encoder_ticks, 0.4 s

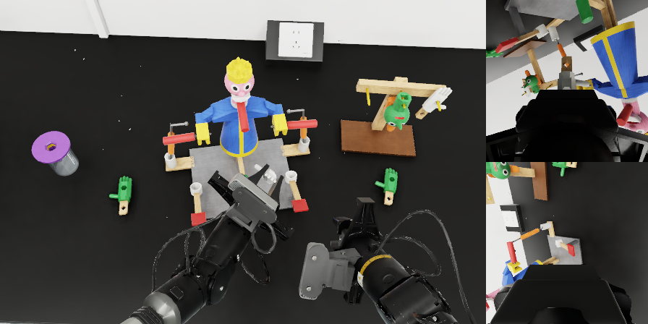R joints 25 82 -58 -18 33 -53, 359 -177 178, 70 9 -70, -71 7 -70, 35. L joints -42 120 -76 -23 -29 36, 467 -68 173, 84 -51 -17, 54 78 32, 25. Camera 135 -4 824, 49 -2 -87, -3 -100 1
2335,2976,1385,1847,2426,1443,35,1573,3410,1183,1792,1723,2457,25

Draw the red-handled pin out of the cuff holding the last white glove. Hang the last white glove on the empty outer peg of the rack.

2426,3003,1336,1881,2613,1474,35,1572,3394,1183,1773,1780,2347,0
